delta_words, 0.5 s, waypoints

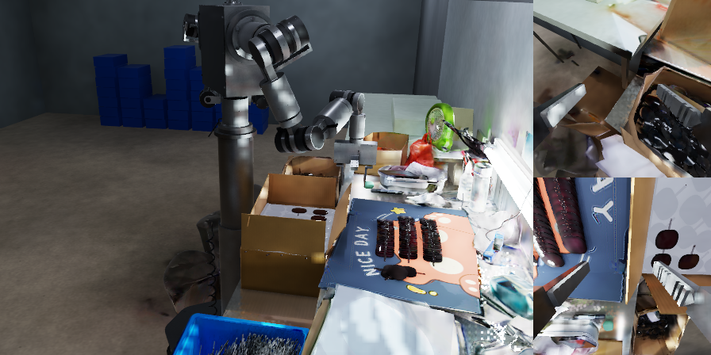R 311 629 1671, 0 100 0, -98 0 19, 68. L 175 632 2468, 69 67 28, 36 3 -93, 78. Base. Camera 923, 0 34 94, 100 0 0

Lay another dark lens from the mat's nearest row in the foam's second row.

R right 99 down 69 near 18 cw 1 close 2 L right 0 tipaway 0 B500500500
